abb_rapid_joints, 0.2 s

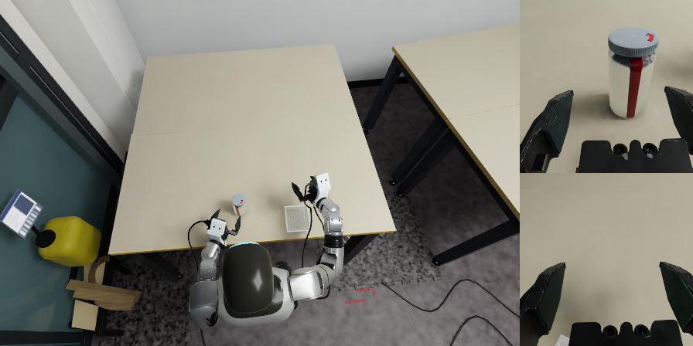R joints -21 -36 -17 -4 37 49 25, 388 -217 146, 89 37 -26, 33 -93 -19, 82. L joints 9 12 -9 -30 -9 25 -14, 306 79 86, 90 -40 -14, -40 -91 2, 82. Camera -111 -23 1099, 50 -3 -86, -10 -99 -2
T_ROB_R: MoveAbsJ [-20.7,-36.0,-17.0,-4.0,36.8,48.6,24.8], vmax, fine, tool0;
T_ROB_R: g_MoveTo 81.8;
T_ROB_L: MoveAbsJ [9.0,12.3,-8.9,-30.4,-8.9,25.5,-13.5], vmax, fine, tool0;
T_ROB_L: g_MoveTo 81.8;

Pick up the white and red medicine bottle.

T_ROB_R: MoveAbsJ [-21.3,-36.0,-17.3,-4.6,38.0,50.4,24.7], vmax, fine, tool0;
T_ROB_L: MoveAbsJ [8.2,11.3,-10.9,-28.8,-7.8,25.5,-12.5], vmax, fine, tool0;
